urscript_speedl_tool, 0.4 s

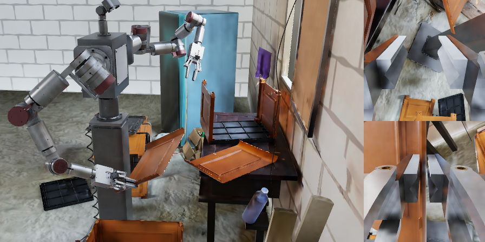R -217 844 1477, 78 47 41, 6 60 -80, 8. L 50 500 2111, -20 83 -51, -88 -39 -29, 33. Camera 851, 0 34 94, 100 0 0

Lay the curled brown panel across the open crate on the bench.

speedl(in_tool([-0.025, 0.228, -0.151, -0.36, -0.03, 0.56]), a=5) # right
rq_move(255) # right
speedl(in_tool([0.000, 0.000, 0.000, 0.00, 0.00, 0.00]), a=5) # left
rq_move(150) # left
